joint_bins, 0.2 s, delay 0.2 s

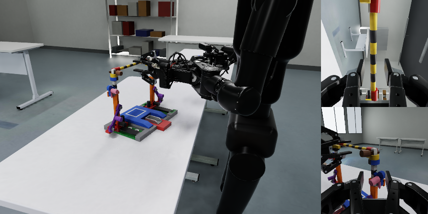R joints 15 -37 24 103 -139 -28 -22, 386 -94 218, 83 56 -1, 56 -83 1, 43. L joints -11 -4 -45 -94 75 37 3, 467 74 246, 99 -16 0, 0 0 100, 35. Camera 28 912 470, 34 -85 -40, -93 -37 0

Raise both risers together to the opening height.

128 128 128 128 128 128 128 130 127 144 115 104 149 104 170 105
